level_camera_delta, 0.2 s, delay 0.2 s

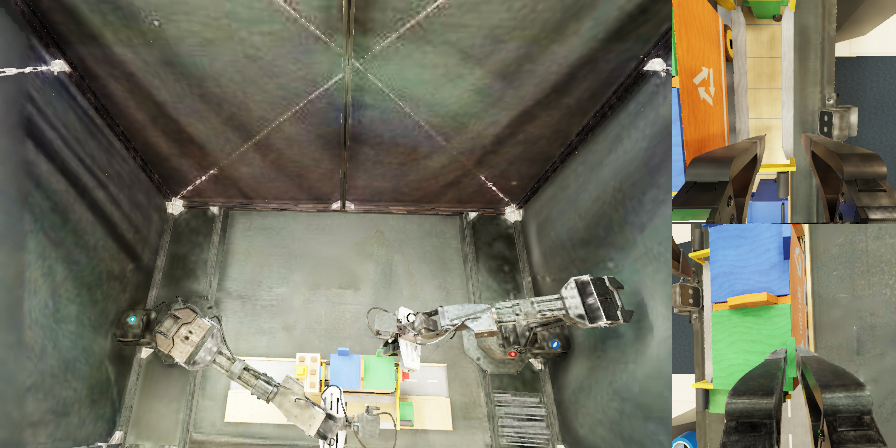R 121 1054 149, -57 80 -20, 3 26 96, 6. L 11 1106 -13, 27 96 -1, -4 -1 -100, 33. Camera 1240, 0 90 44, 100 0 0

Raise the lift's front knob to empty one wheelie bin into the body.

R543498496499499502494 L500494500499500499501
